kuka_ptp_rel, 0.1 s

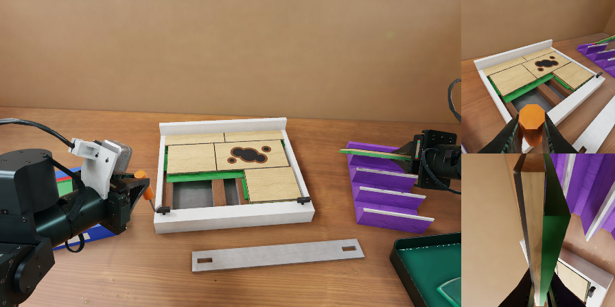R joints -21 96 65 -16 -32 78, 439 -327 163, 73 27 -63, -67 8 -74, 12. L joints -3 58 24 11 29 7, 320 161 190, 80 -50 -34, -50 -86 7, 18. Camera -19 8 590, 72 0 -69, 3 -100 3

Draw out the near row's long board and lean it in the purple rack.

R: PTP_REL {A1 -0.81, A2 1.09, A3 0.86, A4 -0.23, A5 -0.47, A6 -0.71}
R: GRIP(0.0)
L: GRIP(1.9)
